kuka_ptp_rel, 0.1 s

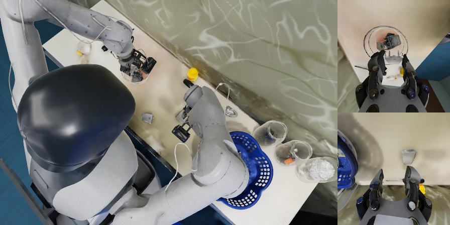R joints 45 -80 -54 -98 -102 -35 -38, 391 -95 88, -2 0 -100, -9 100 0, 58. L joints -60 -51 73 -116 -5 -23 -37, 348 262 104, 2 -7 -100, -95 -32 1, 43. Camera 125 -229 1137, 19 21 -96, 73 -68 0

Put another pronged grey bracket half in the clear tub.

R: PTP_REL {A1 -0.96, A2 -1.49, A3 0.93, A4 0.69, A5 -0.02, A6 0.02, A7 0.27}
R: GRIP(58.8)
L: PTP_REL {A1 0.06, A2 -0.05, A3 -0.05, A4 0.08, A5 -0.02, A6 0.00, A7 0.01}
L: GRIP(0.0)
